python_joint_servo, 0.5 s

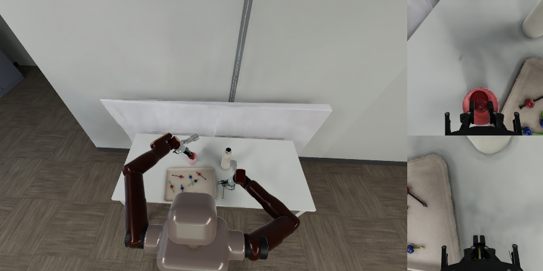R joints 47 50 -58 -102 137 41 -61, 415 -154 41, 20 29 -94, 0 -96 -29, 3. L joints -99 21 125 -53 -85 33 -33, 612 97 104, 26 -41 -88, -83 -56 1, 23. Camera -118 -35 1232, 63 4 -77, 7 -100 1
right.servo_j([0.814, 0.874, -1.016, -1.781, 2.385, 0.716, -1.072])
right.gripper.move(0.003)
left.servo_j([-1.727, 0.358, 2.175, -0.923, -1.486, 0.573, -0.573])
left.gripper.move(0.023)

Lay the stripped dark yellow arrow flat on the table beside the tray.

right.servo_j([0.809, 0.865, -1.035, -1.752, 2.302, 0.790, -1.009])
right.gripper.move(0.000)
left.servo_j([-1.668, 0.357, 2.131, -0.886, -1.438, 0.552, -0.574])
left.gripper.move(0.009)
